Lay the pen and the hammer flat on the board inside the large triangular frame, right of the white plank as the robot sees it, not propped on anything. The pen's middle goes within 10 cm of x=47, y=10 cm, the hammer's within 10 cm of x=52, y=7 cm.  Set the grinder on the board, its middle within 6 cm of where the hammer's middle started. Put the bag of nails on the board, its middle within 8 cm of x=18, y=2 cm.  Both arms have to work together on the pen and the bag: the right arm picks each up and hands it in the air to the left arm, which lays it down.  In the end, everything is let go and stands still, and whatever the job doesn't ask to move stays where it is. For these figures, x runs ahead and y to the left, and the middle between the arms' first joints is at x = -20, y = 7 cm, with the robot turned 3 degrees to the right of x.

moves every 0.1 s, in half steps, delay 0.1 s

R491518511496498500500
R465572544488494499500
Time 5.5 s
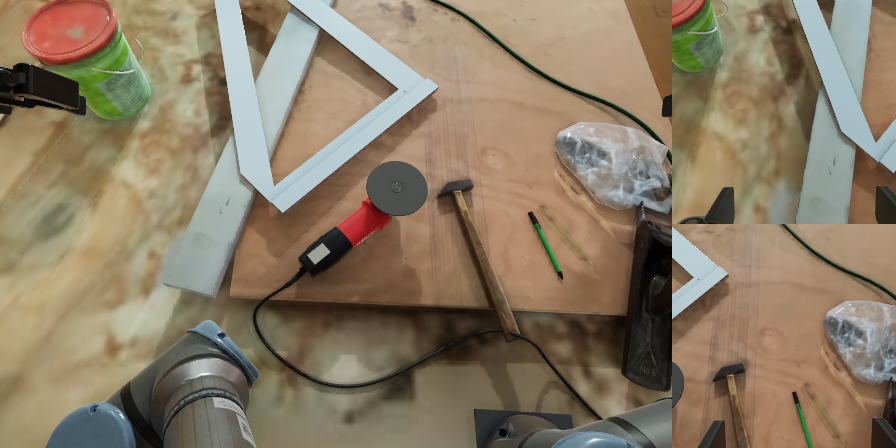C564 R595585324502586550600501495087 L415590333504589546600499494087

R431652580474488498500
R391744606460480498500
R404716588464482498500
R387780577454478497500
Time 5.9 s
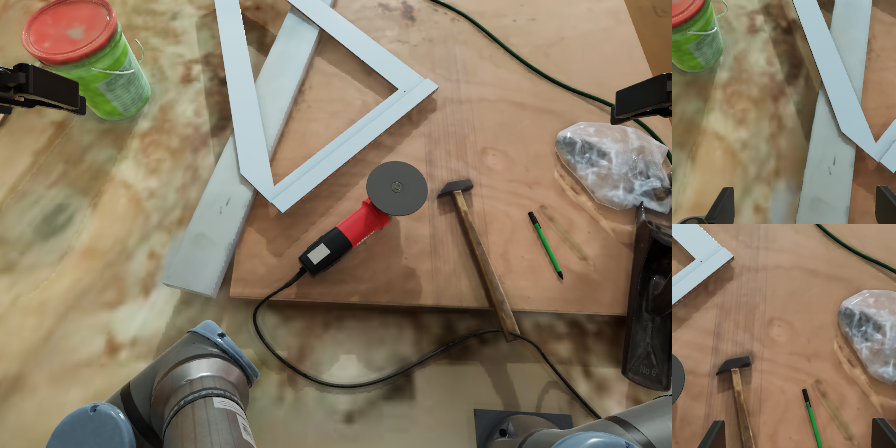C564 R588600332500591542600500499087 L415590333504589546600499494087

R417714549466484498500
R404772530458480497500
R429708514468484498500
R422758491460482496500
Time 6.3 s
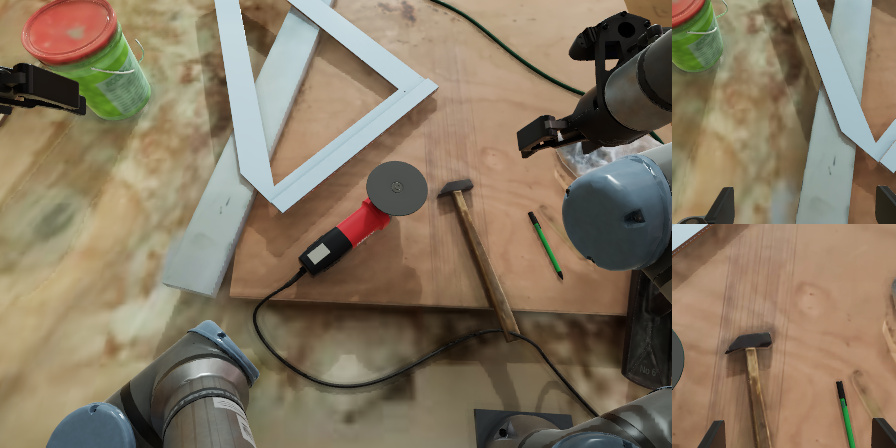C564 R576629340498596527600500507087 L415590333504589546600499494087

R443696484468486496500
R442726464464484496500
R449722447464484496500
R459692445468486496500
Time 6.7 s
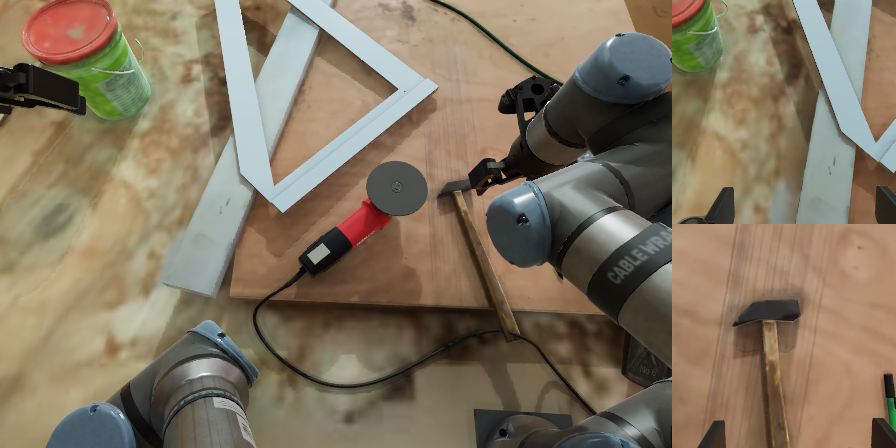C564 R568656338499599512599500513087 L415590333504589546600499494087

R471640456476490497500
R484586469484494497500
R491546481492498500500
R495522490
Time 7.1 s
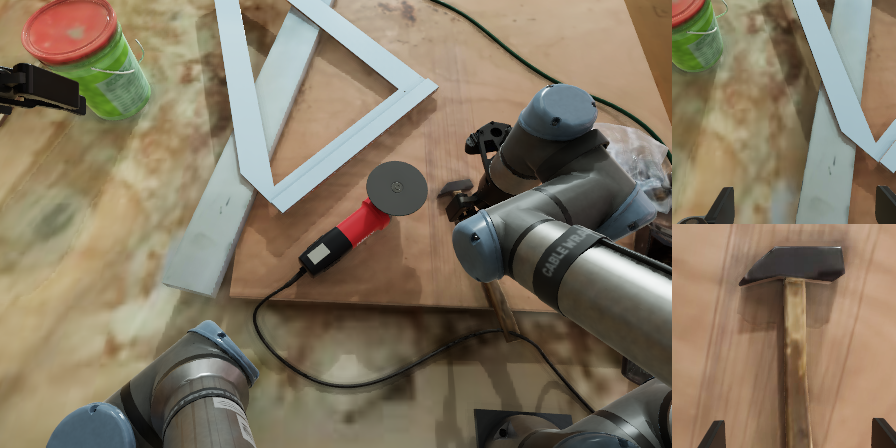C564 R564675333500600501598500518087 L415590333504589546600499494087

R498510496
R498506498
hold
hold
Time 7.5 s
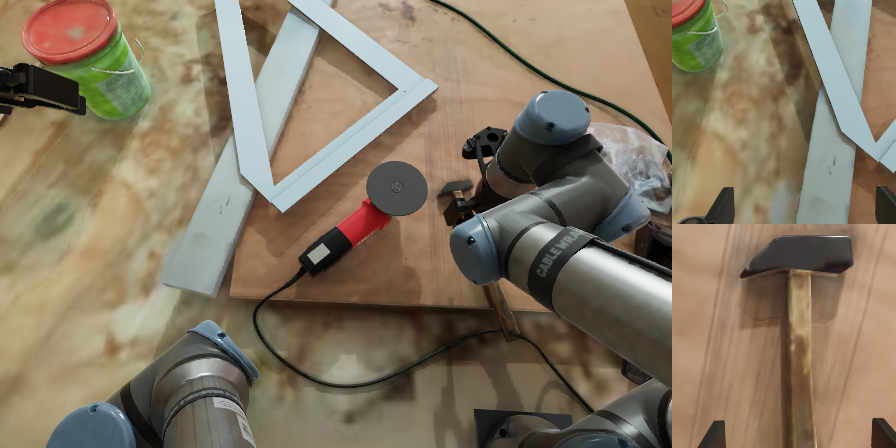C564 R564677332500600500598500518087 L415590333504589546600499494087

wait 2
R502510498500498500480
R506520494500498500480
R506530494500498500460
R508538493500498500460
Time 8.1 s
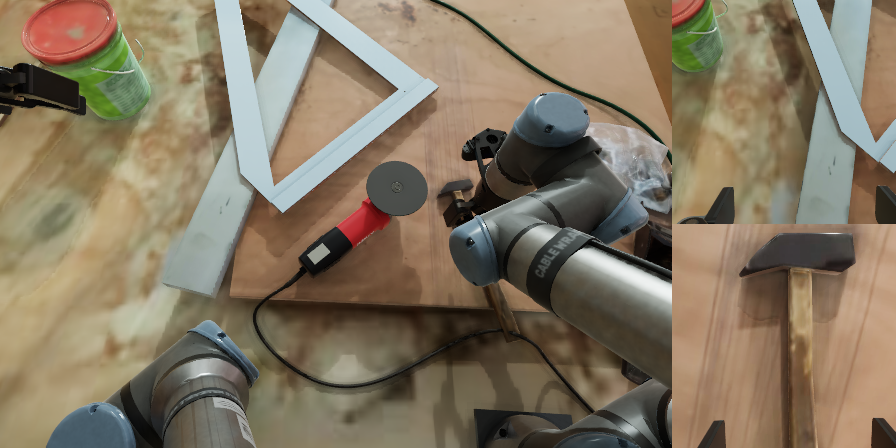C564 R564678332500600500598500518083 L415590333504589546600499494087

R508544493500498500465
R508542494500500500477
R506542496500500500486
R504542498
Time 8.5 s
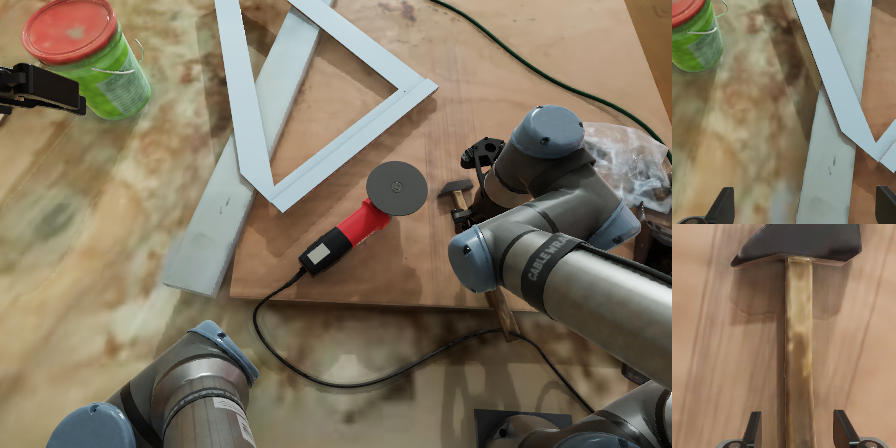C564 R565683331500600500598500519046 L415590333504589546600499494087

R504530498
R502520498
R502510500500500500460
R502504500500500500460
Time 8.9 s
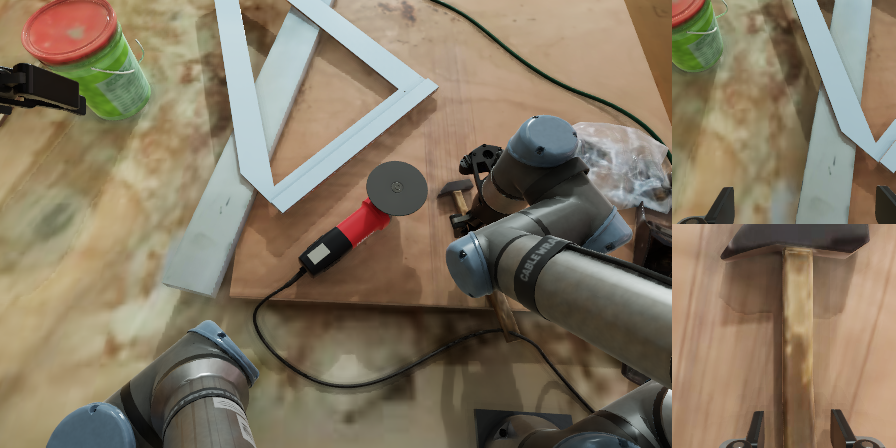C564 R565687331500600500598500519044 L415590333504589546600499494087

R502502500500500500460
hold
R502500500500500500466
R500500500500500500478
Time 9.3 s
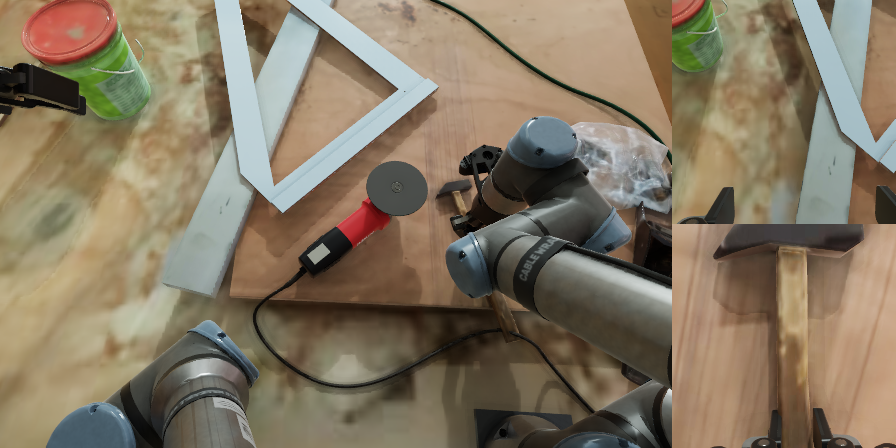C564 R565687331500600500598500518022 L415590333504589546600499494087

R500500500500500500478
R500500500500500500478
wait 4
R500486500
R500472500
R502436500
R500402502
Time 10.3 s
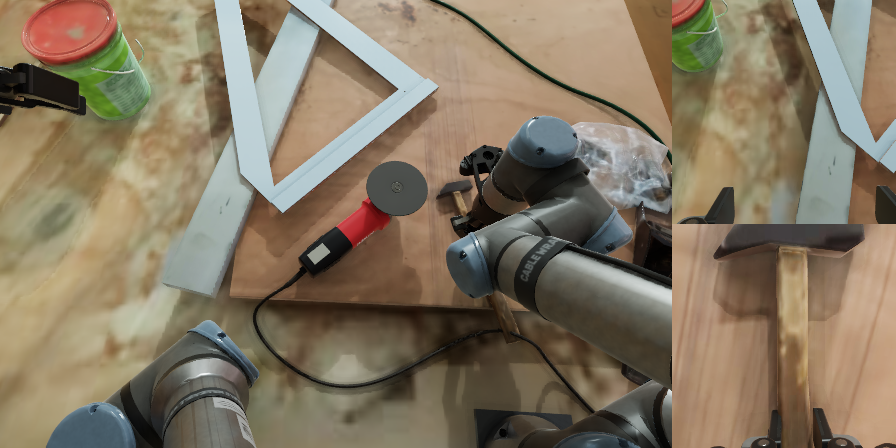C564 R565686331500600500598500518022 L415590333504589546600499494087

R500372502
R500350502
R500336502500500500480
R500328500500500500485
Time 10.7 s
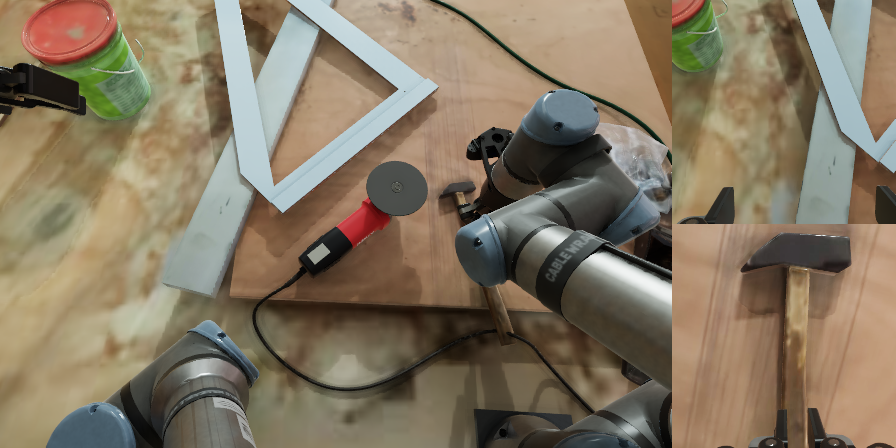C564 R565673331500600500598500518013 L415590333504589546600499494087

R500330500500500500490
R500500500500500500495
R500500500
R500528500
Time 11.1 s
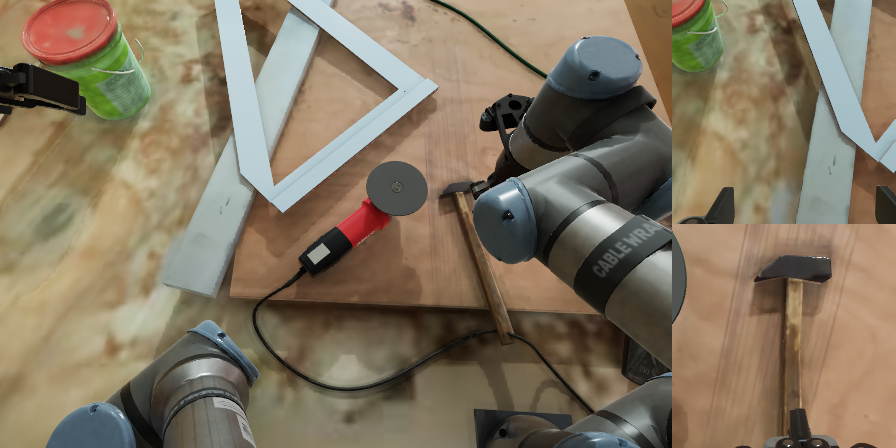C564 R565657331500600500598500518000 L415590333504589546600499494087

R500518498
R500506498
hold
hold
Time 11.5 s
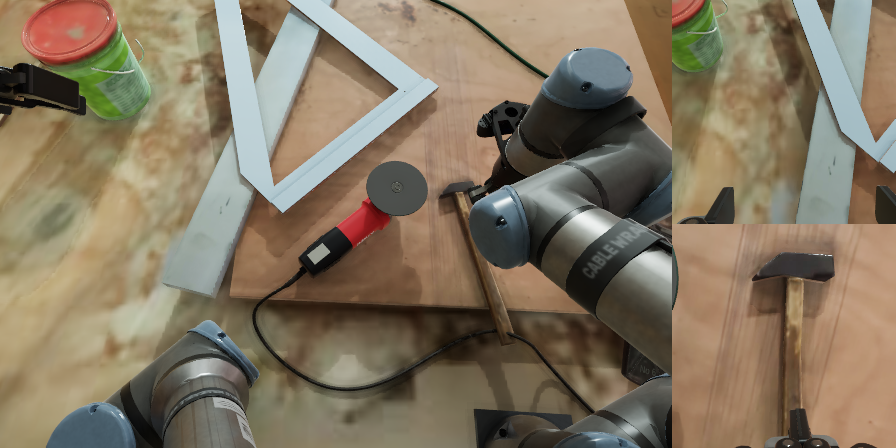C564 R565660331500600500598500518000 L415590333504589546600499494087

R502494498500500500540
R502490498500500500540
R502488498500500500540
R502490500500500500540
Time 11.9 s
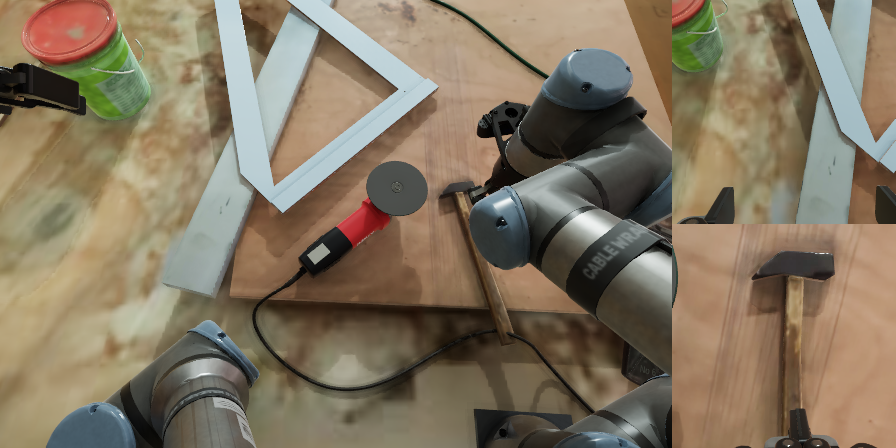C564 R565660331500600500598500518005 L415590333504589546600499494087

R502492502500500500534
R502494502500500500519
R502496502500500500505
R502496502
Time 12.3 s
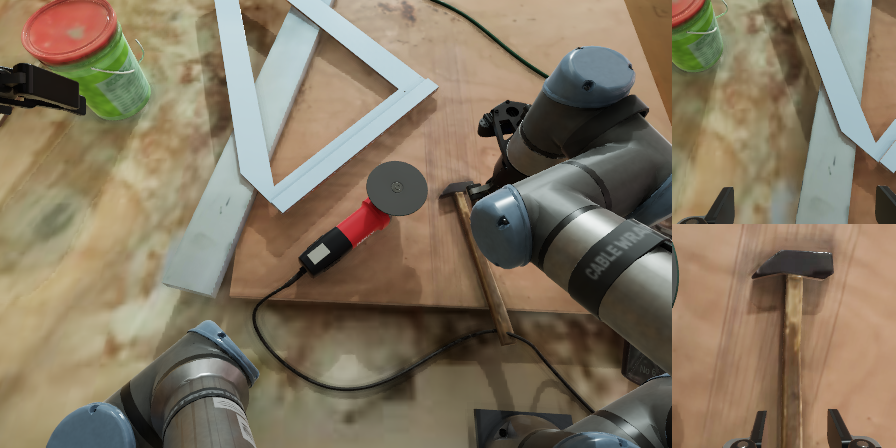C564 R565660331500600499598500518041 L415590333504589546600499494087

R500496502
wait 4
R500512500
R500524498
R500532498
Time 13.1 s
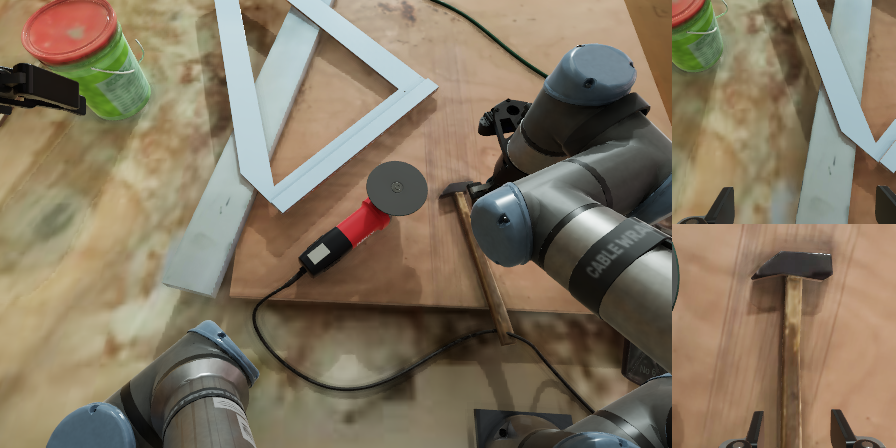C564 R565659331500600500598500518044 L415590333504589546600499494087

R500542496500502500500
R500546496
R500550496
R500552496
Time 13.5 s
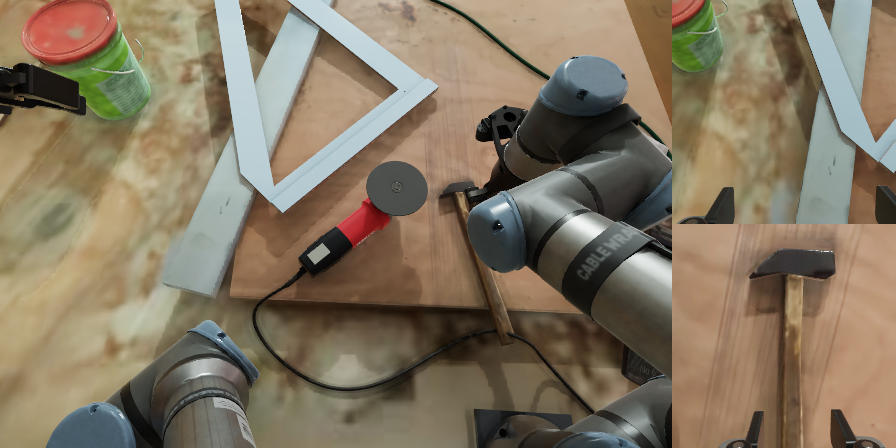C564 R565663331500600500598500518044 L415590333504589546600499494087

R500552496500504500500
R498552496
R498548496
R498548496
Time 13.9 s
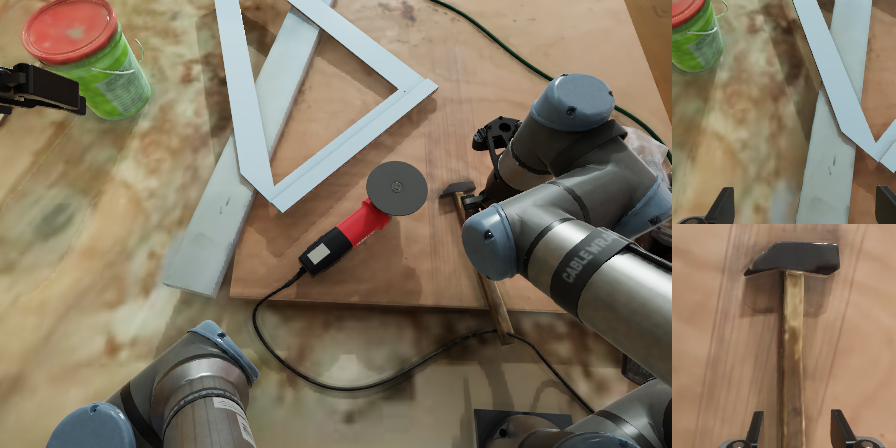C564 R565669331500600500599500517044 L415590333504589546600499494087

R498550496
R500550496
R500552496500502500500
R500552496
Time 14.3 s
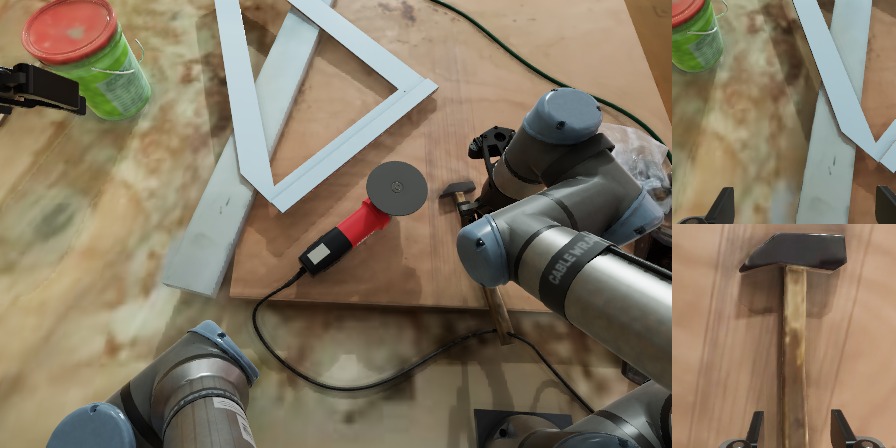C564 R565675330500600500599500516044 L415590333504589546600499494087

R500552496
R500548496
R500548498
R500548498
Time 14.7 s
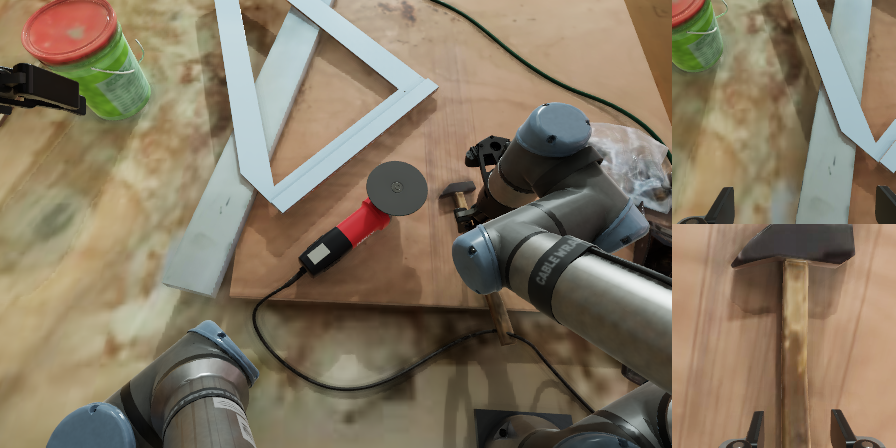C564 R565681330500600500599500515044 L415590333504589546600499494087

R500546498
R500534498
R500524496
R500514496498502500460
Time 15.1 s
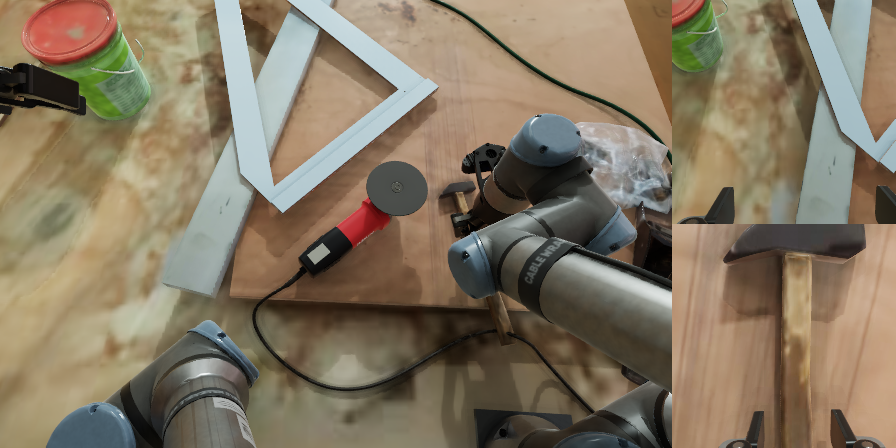C564 R565685330500600500599500515044 L415590333504589546600499494087

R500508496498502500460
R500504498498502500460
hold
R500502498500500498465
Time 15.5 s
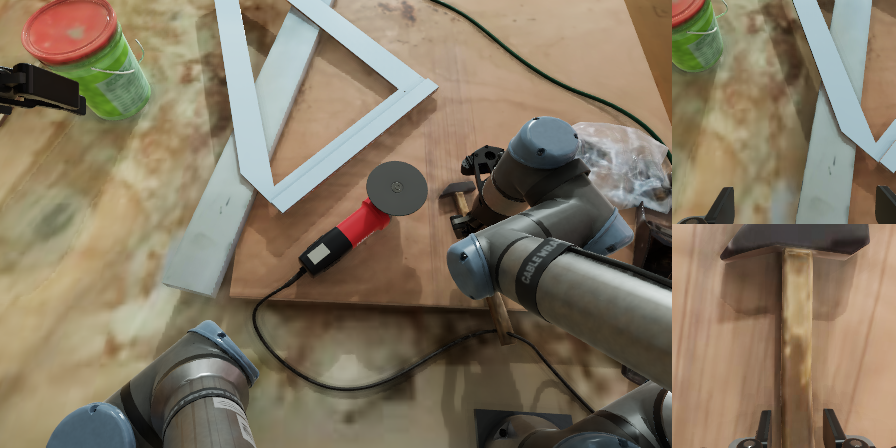C564 R565687330500600500599500515028 L415590333504589546600499494087

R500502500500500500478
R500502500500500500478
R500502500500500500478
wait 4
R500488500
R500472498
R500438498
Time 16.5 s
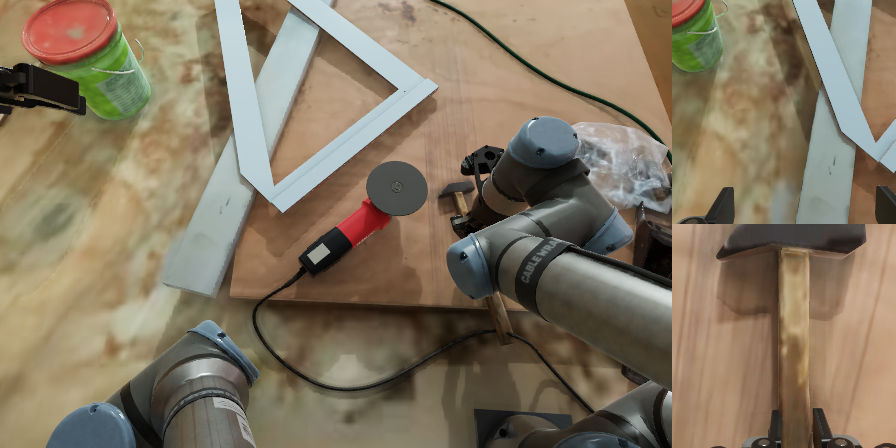C564 R565686330500600500599500515022 L415590333504589546600499494087

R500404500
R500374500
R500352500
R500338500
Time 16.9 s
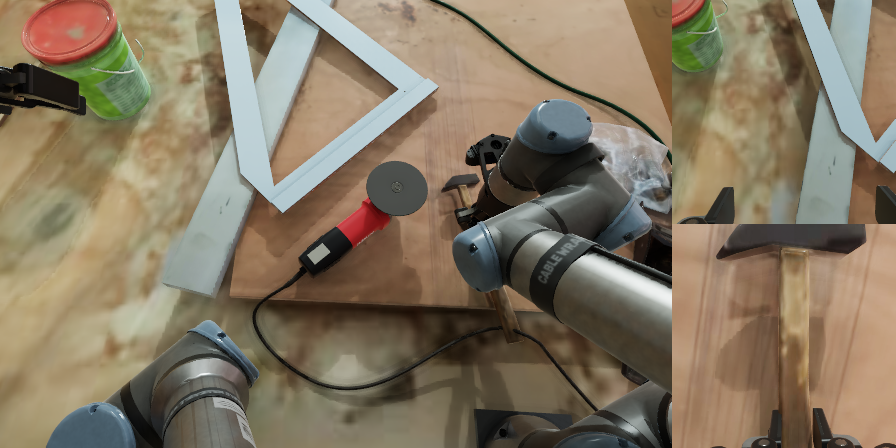C564 R565677330500600499599500515022 L415590333504589546600499494087

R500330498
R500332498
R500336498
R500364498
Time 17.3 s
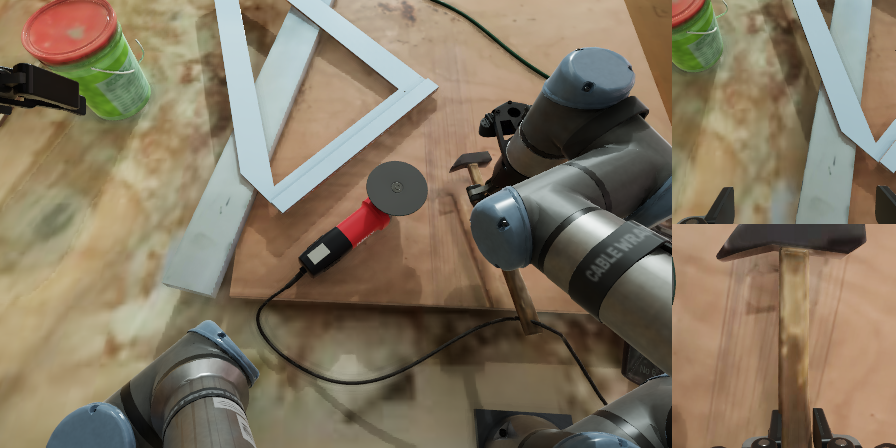C564 R565657330500600499599500515022 L415590333504589546600499494087

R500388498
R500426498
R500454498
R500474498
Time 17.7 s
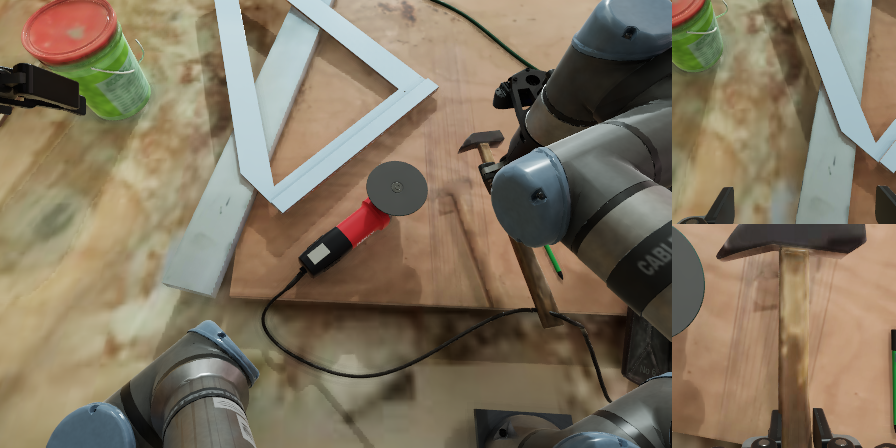C564 R565643330500600499599500515022 L415590333504589546600499494087

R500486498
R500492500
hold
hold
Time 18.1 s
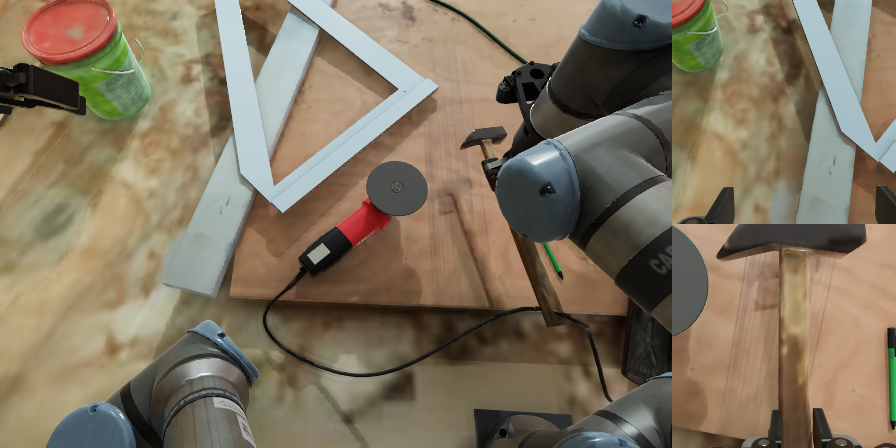C564 R565641330500600499599500515022 L415590333504589546600499494087

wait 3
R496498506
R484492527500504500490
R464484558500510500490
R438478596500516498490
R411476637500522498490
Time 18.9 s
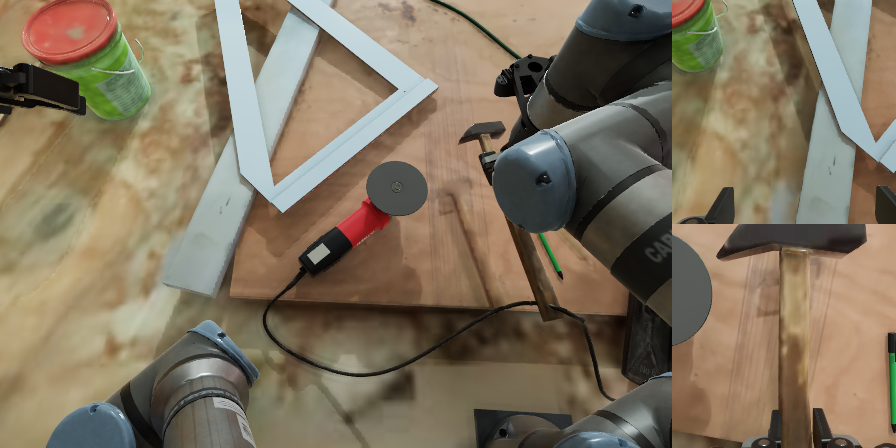C564 R563640333500600500599500513022 L415590333504589546600499494087

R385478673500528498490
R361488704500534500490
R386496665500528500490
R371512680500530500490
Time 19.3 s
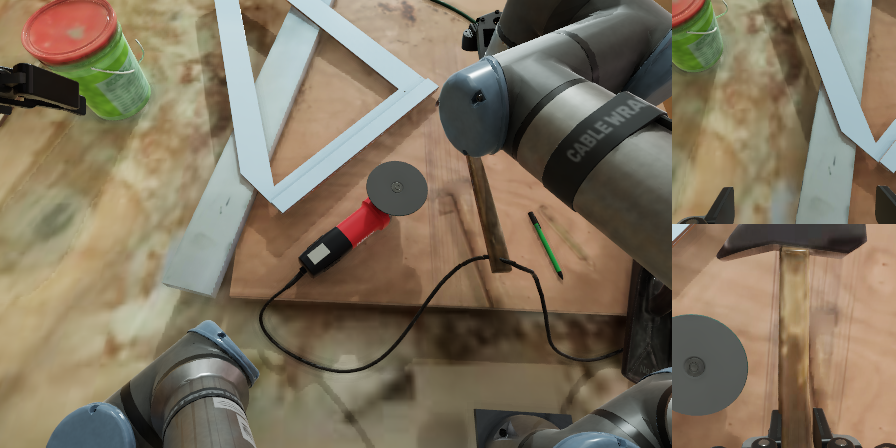C564 R551636352500600500600500502022 L415590333504589546600499494087

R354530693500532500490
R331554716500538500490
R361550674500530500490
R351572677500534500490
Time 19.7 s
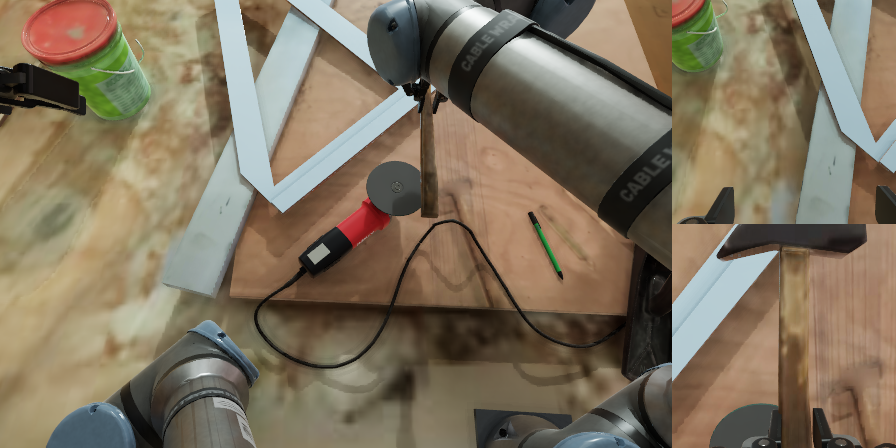C564 R534639375500600500599500489022 L415590333504589546600499494087

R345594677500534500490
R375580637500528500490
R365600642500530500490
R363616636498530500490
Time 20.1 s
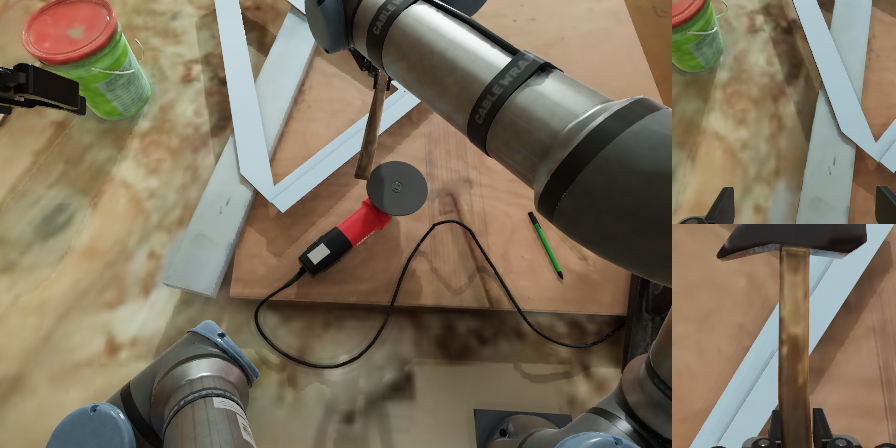C564 R517647396500600500597500476022 L415590333504589546600499494087

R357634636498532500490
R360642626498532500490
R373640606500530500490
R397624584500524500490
